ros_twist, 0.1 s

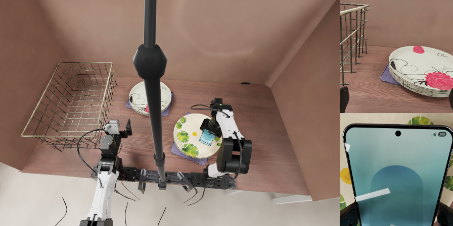R 247 -248 119, 1 0 -100, -40 -92 -1, 70. L 244 258 185, 100 4 -8, 4 -100 7, 97. Camera -180 -30 964, 54 2 -84, 8 -100 2

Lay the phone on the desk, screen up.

right_twist: {linear: {x: -0.028, y: -0.240, z: -0.001}, angular: {x: 0.02, y: -0.02, z: -0.03}}
right_gripper: {position: 0.060}
left_twist: {linear: {x: 0.000, y: 0.000, z: 0.000}, angular: {x: 0.00, y: 0.00, z: 0.00}}
left_gripper: {position: 0.097}
